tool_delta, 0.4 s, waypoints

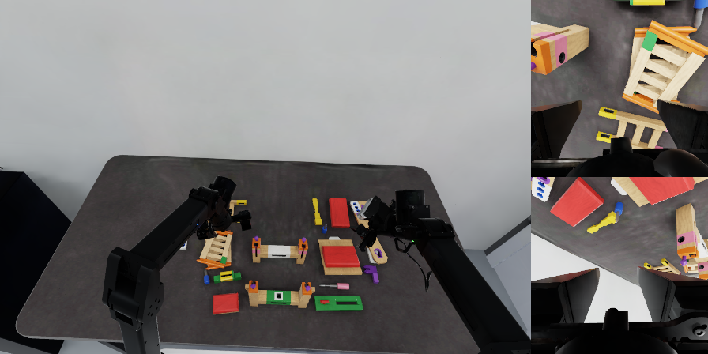R 275 688 427, -41 74 53, -68 14 -72, 41. L -103 783 449, 14 97 20, -97 17 -15, 86. Camera 886, 1 75 66, 100 -2 0

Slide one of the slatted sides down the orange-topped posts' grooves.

R500500500500500500501 L476543555494493549501
